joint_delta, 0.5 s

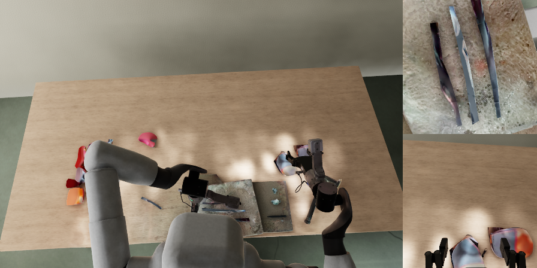R joints -17 39 16 -119 42 48 -1, 465 -349 194, 83 10 -55, 14 -99 2, 71. L joints -105 12 132 -111 -80 48 -8, 278 45 77, -1 -1 -100, -99 17 1, 21. Camera -5 0 1304, 44 3 -90, 4 -100 -1

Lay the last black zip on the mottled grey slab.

L476602553453663462407499
